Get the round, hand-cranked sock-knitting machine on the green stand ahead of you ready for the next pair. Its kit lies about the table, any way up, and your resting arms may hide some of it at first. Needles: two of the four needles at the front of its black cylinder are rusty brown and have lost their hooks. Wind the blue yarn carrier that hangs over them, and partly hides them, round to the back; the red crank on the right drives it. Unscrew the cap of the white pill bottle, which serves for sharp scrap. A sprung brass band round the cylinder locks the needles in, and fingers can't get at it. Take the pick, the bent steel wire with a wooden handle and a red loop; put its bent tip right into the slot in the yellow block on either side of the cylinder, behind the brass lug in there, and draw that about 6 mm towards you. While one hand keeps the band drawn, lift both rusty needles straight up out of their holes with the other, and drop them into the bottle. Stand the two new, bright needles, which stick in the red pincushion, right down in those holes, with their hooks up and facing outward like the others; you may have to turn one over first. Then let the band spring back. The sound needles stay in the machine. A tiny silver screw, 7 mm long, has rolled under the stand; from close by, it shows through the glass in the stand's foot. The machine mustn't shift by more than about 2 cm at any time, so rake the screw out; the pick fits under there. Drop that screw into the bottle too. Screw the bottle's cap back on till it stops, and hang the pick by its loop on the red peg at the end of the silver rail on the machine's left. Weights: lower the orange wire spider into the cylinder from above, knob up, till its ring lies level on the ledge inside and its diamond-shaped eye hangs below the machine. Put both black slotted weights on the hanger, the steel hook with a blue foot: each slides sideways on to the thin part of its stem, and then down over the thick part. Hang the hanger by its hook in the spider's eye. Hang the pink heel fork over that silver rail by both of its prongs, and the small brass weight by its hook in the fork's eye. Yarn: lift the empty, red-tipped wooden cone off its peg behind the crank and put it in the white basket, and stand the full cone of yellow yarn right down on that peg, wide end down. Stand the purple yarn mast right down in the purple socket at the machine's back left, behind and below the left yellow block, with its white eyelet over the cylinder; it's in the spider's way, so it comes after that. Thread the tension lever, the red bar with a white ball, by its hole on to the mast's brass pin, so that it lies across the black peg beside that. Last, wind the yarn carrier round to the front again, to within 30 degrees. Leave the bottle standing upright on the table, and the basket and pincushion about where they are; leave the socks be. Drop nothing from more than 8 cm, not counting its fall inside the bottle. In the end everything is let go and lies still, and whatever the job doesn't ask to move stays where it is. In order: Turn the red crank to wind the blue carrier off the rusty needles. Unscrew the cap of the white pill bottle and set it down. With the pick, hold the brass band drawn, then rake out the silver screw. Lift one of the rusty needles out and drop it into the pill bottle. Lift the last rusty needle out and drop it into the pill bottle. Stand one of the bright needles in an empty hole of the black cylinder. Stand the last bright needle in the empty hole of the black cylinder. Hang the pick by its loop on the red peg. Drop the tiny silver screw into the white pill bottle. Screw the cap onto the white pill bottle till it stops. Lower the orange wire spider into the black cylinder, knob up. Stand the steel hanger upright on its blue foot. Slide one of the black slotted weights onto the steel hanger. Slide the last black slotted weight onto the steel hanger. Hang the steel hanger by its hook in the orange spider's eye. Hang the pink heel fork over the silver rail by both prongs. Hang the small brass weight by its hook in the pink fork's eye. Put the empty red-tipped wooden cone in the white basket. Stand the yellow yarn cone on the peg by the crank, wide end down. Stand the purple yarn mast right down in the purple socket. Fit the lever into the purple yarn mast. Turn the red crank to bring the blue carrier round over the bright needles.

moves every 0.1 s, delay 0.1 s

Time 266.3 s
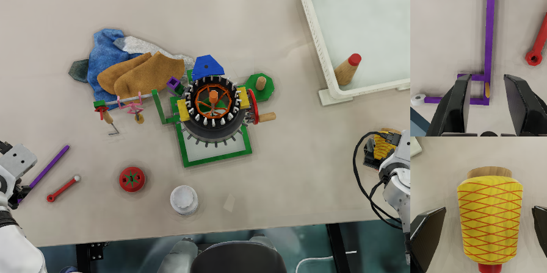C574 R602722309523570568594500467080e593680235 L406721287506598519578508438030e435663245

R503507503
R503506503
R503506505
R503506506
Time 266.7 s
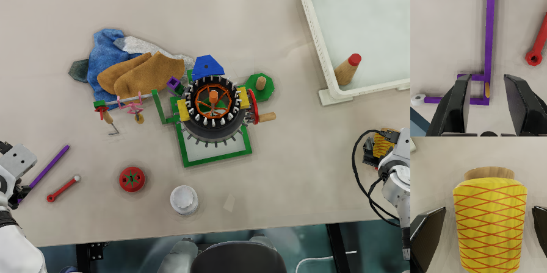C574 R603724311523570567594500467080e592681237 L406721287506598519578508438030e435663245

R503506505
R502504503
R502501502
hold
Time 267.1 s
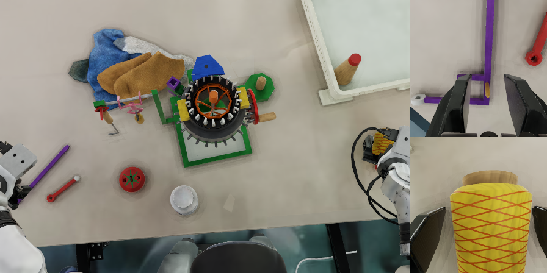C574 R604726312524571567594500467080e592682239 L406721287506598519578508438030e435663245

hold
hold
hold
hold
hold
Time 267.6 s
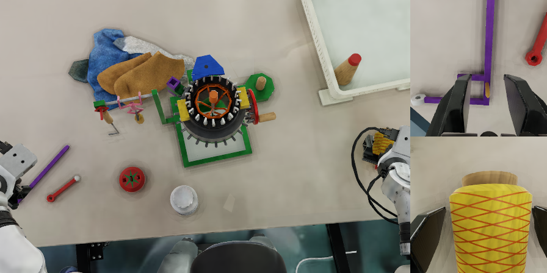C574 R604726312524571567594500467080e592682239 L406721287506598519578508438030e435663245

hold
R500499500501500500460
R500499500501500500460
R500499500500500500460
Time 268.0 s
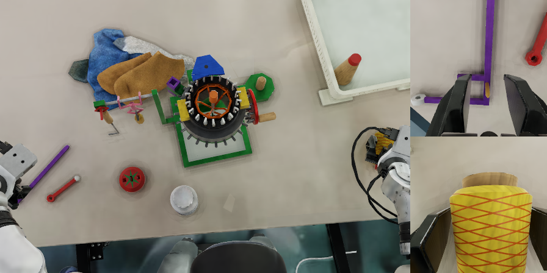C574 R604726312524570567594500467063e592682239 L406721287506598519578508438030e435663245

R500500500500500500460
R500500500500500500460
R500500500500500500460
R500486500
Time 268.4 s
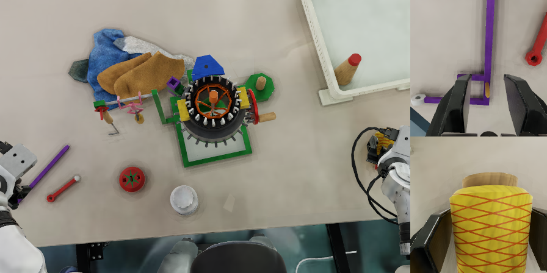C574 R604726312524570567594500467063e592681239 L406721287506598519578508438030e435663245

R499472500
R489468503501493498490
R480473506502486497490
R475481508503482495490
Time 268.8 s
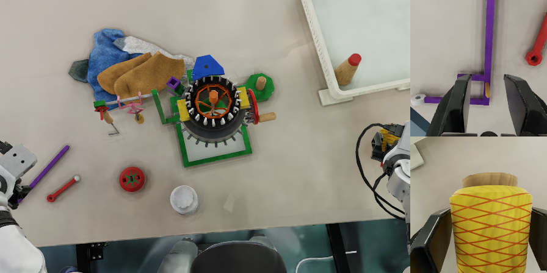C574 R602717312521569569596496474063e593677238 L406721287506598519578508438030e435663245

R475485509503481494490
R476487509503481493490
R477487508503481493490
R476488508503481493490
